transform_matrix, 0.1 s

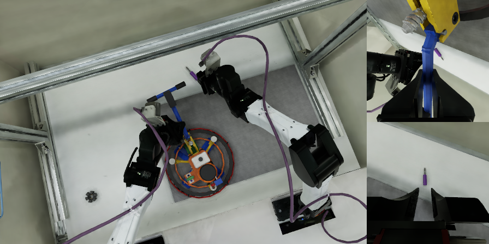R 539 -96 72, 78 33 -53, 39 -92 0, 34. L 381 39 146, 66 -58 -48, 25 77 -59, 14. Camera 233 70 956, 18 -5 -98, -28 -96 0
right matrix: 0.487 0.387 0.783 0.539 0.207 -0.922 0.328 -0.096 0.849 0.003 -0.529 0.072; gripper: 0.034
left matrix: -0.714 0.247 0.656 0.381 -0.269 0.767 -0.582 0.039 -0.647 -0.592 -0.481 0.146; gripper: 0.014

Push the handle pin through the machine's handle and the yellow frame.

right matrix: 0.482 0.419 0.770 0.547 0.229 -0.908 0.351 -0.094 0.846 0.007 -0.534 0.059
left matrix: -0.714 0.247 0.655 0.380 -0.269 0.767 -0.582 0.039 -0.646 -0.592 -0.482 0.146; gripper: 0.000
